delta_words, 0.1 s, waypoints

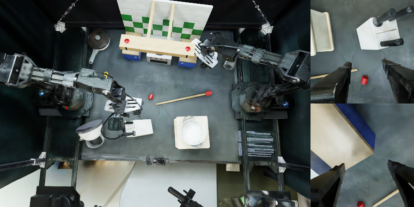R 193 920 385, -15 98 11, 68 19 -71, 64. L -99 811 96, 27 90 -35, -96 29 1, 45. Camera 1029, -1 98 18, 100 1 0

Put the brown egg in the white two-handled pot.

R right 8 up 7 away 11 tipnear 2 cw 9 tipleft 1 L right 4 up 10 near 8 tipnear 1 cw 8 tipleft 2 close 1
